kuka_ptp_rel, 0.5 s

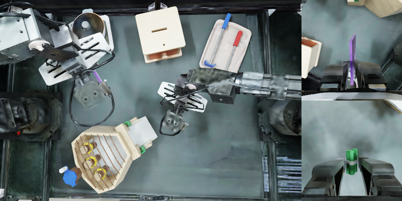R joints -13 15 16 18 58 -88, 41 -69 66, -24 9 -97, 41 91 -2, 20. L joints 21 -8 6 0 90 79, 125 179 250, 0 0 -100, -52 86 0, 5. Camera -1 5 702, 9 3 -100, 0 -100 -3

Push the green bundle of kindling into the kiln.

R: PTP_REL {A1 6.69, A2 3.24, A3 -8.36, A4 -2.73, A5 -0.29, A6 23.17}
R: GRIP(0.0)
L: GRIP(0.0)
